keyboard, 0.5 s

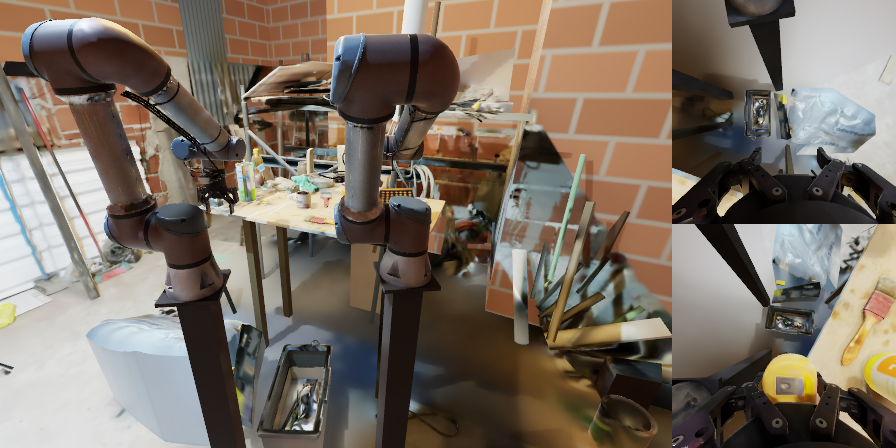R 74 440 1069, -1 100 -5, -4 5 100, 77. L -445 441 1147, 0 100 0, -100 0 10, 87. Camera 1443, 0 39 92, 100 1 0

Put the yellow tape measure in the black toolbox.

R> a40 f28 w9 q10 l1 x40 L> x1
